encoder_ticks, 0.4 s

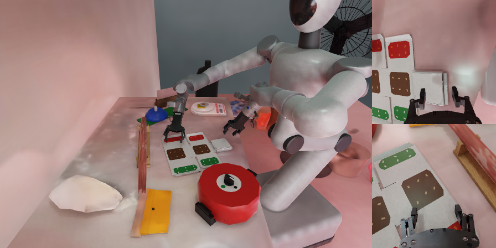R joints 48 43 -61 -72 40 21 39, 557 -126 40, 38 67 -64, 87 -49 1, 69. L joints -81 22 105 -125 -83 63 34, 290 -52 70, 36 -32 -88, -92 3 -39, 49. Camera 762 745 646, -25 -82 -51, -95 30 -1
2596,2542,1358,1228,2498,2287,2492,69,1125,2299,3239,624,1104,2763,2440,49

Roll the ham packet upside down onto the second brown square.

2572,2529,1348,1258,2489,2247,2485,70,1105,2260,3332,681,1157,2672,2406,48
